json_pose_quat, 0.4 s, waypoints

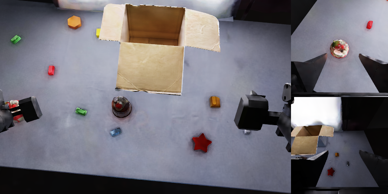R 352 -247 286, 78 1 -63, 0 -100 -2, 85. L 335 405 61, 45 20 -87, 41 -91 0, 86. Camera 148 -1 747, 37 3 -93, 9 -100 0
{"right": {"position": [0.352, -0.247, 0.286], "rotation": [0.010, -0.902, 0.007, -0.431], "gripper": 0.085}, "left": {"position": [0.335, 0.405, 0.061], "rotation": [0.054, -0.945, -0.205, -0.249], "gripper": 0.086}}

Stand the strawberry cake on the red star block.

{"right": {"rotation": [0.010, -0.903, 0.007, -0.430], "gripper": 0.086}, "left": {"position": [0.354, 0.419, 0.025], "rotation": [0.057, -0.943, -0.210, -0.251]}}
